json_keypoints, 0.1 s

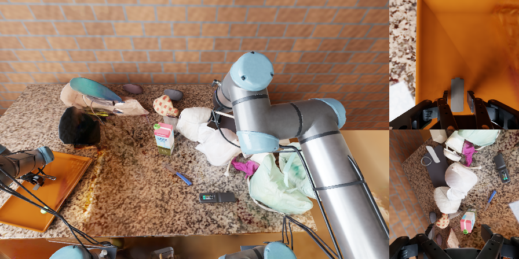R 407 -134 527, 52 12 -85, -81 37 -45, 87. L 380 750 21, 0 0 -100, -24 -97 0, 40. Camera -75 -48 998, 64 -2 -77, -2 -100 2
{"right": {"points": [345.1, -148.2, 628.2, 450.9, -154.1, 550.6, 363.8, -114.4, 502.6]}, "left": {"points": [380.0, 750.5, 140.6, 373.3, 721.2, 20.6, 387.4, 779.4, 20.6]}}

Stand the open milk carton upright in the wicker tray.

{"right": {"points": [345.1, -148.0, 628.3, 451.1, -154.2, 550.8, 363.8, -114.2, 502.7]}, "left": {"points": [379.7, 750.3, 150.5, 373.1, 721.1, 30.5, 387.1, 779.2, 30.5]}}
